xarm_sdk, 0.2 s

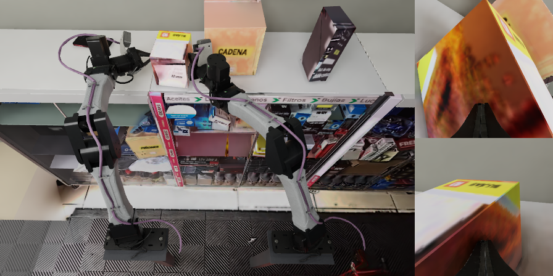R 576 110 107, 84 54 -1, 53 -83 -15, 0. L 580 258 98, 64 -74 -21, -38 -53 76, 0. Camera -116 37 643, 54 1 -84, 2 -100 0
right.set_servo_cartesian([575.8, 109.6, 106.5, -93.1, -81.1, -54.4])
right.set_gripper_position(0)
left.set_servo_cartesian([580.0, 257.8, 97.9, 105.2, -38.2, 31.1])
left.set_gripper_position(0)

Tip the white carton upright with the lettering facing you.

right.set_servo_cartesian([571.6, 107.8, 107.7, -100.2, -81.7, -47.1])
right.set_gripper_position(3)
left.set_servo_cartesian([582.3, 262.4, 94.8, 105.2, -38.3, 31.9])
